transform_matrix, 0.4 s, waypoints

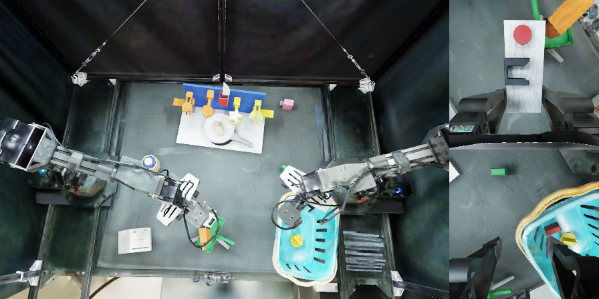R -52 -239 189, 2 6 -100, -62 -78 -6, 54. L -97 85 162, -11 -28 -95, -83 56 -7, 40. Camera -192 -20 1043, 30 0 -95, 3 -100 1
right matrix: 0.783 -0.621 0.022 -0.052 -0.622 -0.781 0.056 -0.239 -0.018 -0.058 -0.998 0.189; gripper: 0.054
left matrix: -0.551 -0.827 -0.109 -0.097 -0.782 0.558 -0.279 0.085 0.292 -0.069 -0.954 0.162; gripper: 0.040

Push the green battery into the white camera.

right matrix: 0.774 -0.633 0.020 0.056 -0.633 -0.774 0.004 -0.241 0.013 -0.015 -1.000 0.077; gripper: 0.055
left matrix: -0.550 -0.828 -0.108 -0.097 -0.783 0.556 -0.280 0.085 0.292 -0.069 -0.954 0.162; gripper: 0.000
